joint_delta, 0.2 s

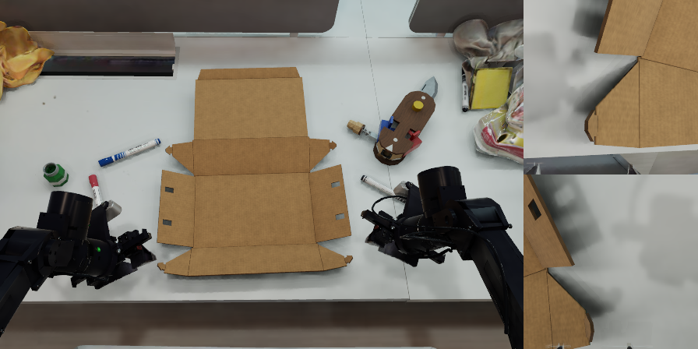R joints 4 74 52 -55 -21 29, 251 -223 94, 15 36 -92, -35 -85 -39, 28. L joints -6 64 42 -51 24 -31, 207 206 89, 18 -45 -88, 33 -81 48, 33. Camera -2 -2 848, 46 -1 -89, 1 -100 1

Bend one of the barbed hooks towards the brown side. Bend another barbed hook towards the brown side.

R501484472515464477501 L500500500500501500499
